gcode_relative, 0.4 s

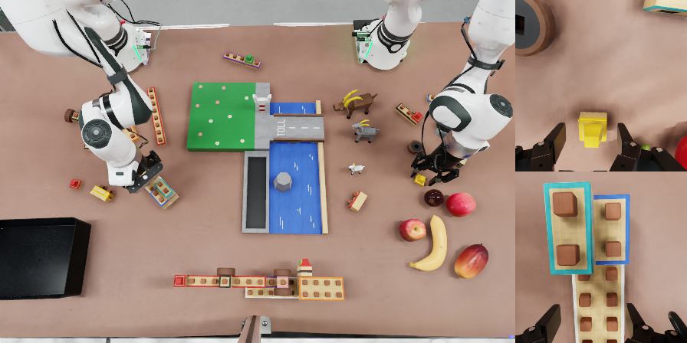R 515 -360 42, -1 -1 -100, 71 -71 -1, 73. L 526 588 24, 22 -13 -97, 49 87 0, 60. Camera 855 34 1047, -33 -1 -94, 0 100 -2

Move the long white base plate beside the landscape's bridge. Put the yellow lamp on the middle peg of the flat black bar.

T1 G91 G1 X0.2 Y-0.1 Z-6.7
T2 G91 G1 X1.4 Y-1.3 Z-5.6 A0.2 B0.2 C-0.1 S60.1
